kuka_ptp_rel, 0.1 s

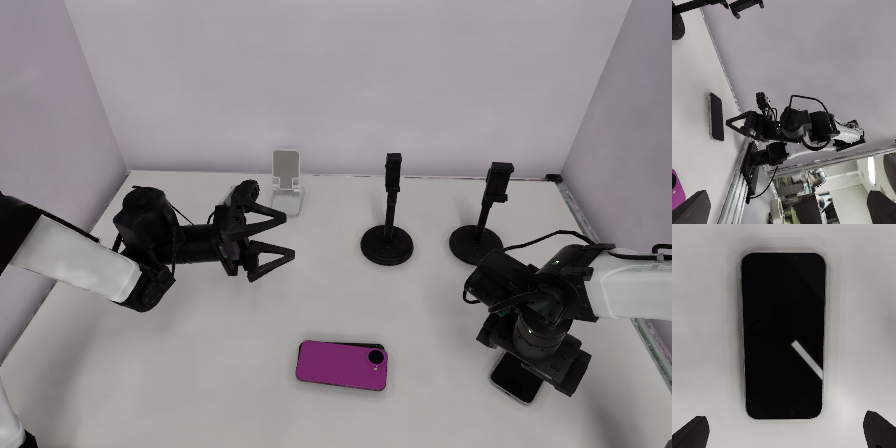R joints 43 82 47 -52 20 82, 206 -285 71, 25 -23 -94, -64 -77 1, 93. L joints -26 104 42 70 60 -84, 303 89 225, 5 -100 7, -23 5 97, 93. Camera -170 4 676, 75 1 -67, 2 -100 1

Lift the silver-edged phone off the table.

R: PTP_REL {A1 -1.07, A2 1.06, A3 -1.60, A4 2.84, A5 -0.05, A6 -1.21}
R: GRIP(94.3)
L: GRIP(94.4)
